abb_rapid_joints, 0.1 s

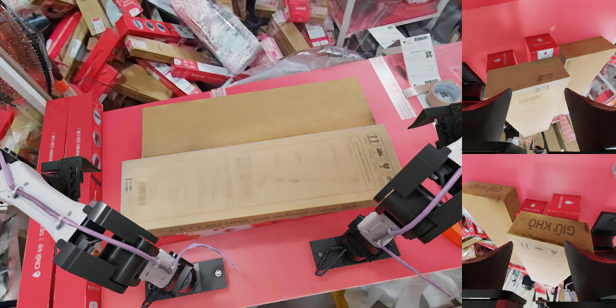R joints -60 84 80 -81 -16 33, 171 -390 200, 28 6 -96, -96 6 -28, 86. L joints 50 87 84 -80 15 -37, 211 376 205, 28 -7 -96, 96 -5 28, 85. Camera -109 30 853, 47 2 -88, -16 -98 -10
T_ROB_R: MoveAbsJ [-60.2,83.8,80.3,-81.0,-15.6,33.4], vmax, fine, tool0;
T_ROB_R: g_MoveTo 85.5;
T_ROB_L: MoveAbsJ [50.4,87.0,84.1,-79.9,15.1,-37.1], vmax, fine, tool0;
T_ROB_L: g_MoveTo 85.5;

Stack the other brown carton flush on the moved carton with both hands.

T_ROB_R: MoveAbsJ [-60.3,82.5,78.2,-79.1,-15.7,32.9], vmax, fine, tool0;
T_ROB_R: g_MoveTo 85.9;
T_ROB_L: MoveAbsJ [50.4,86.3,81.5,-78.1,15.1,-36.9], vmax, fine, tool0;
T_ROB_L: g_MoveTo 86.5;
